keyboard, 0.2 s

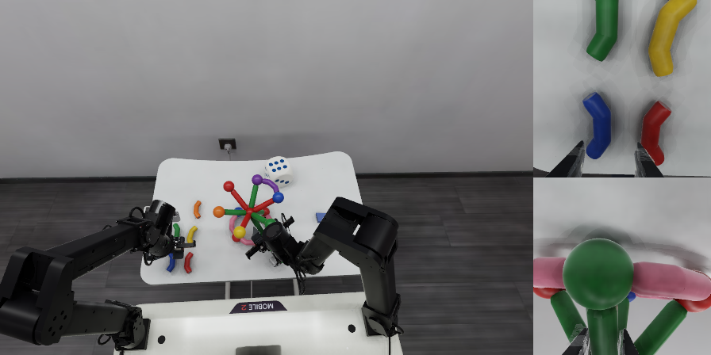R -29 866 382, -46 58 67, -78 9 -62, 17. L -283 864 299, 0 99 15, 100 -1 6, 30. Camera 925, 0 84 54, 100 1 0

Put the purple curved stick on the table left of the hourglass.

R> x17 L> d26 r44 w16 i1 q4 l1
